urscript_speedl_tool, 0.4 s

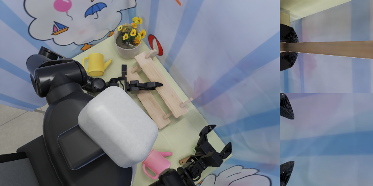R 391 831 17, 75 29 59, 61 2 -79, 92. L 110 900 266, 100 2 8, 2 -100 1, 16. Camera 1047, 0 97 24, 100 0 0

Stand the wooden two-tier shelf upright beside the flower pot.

speedl(in_tool([0.000, 0.000, 0.000, 0.00, 0.00, 0.00]), a=5) # right
rq_move(0) # right
speedl(in_tool([0.002, -0.022, 0.002, 0.00, 0.00, 0.00]), a=5) # left
rq_move(255) # left
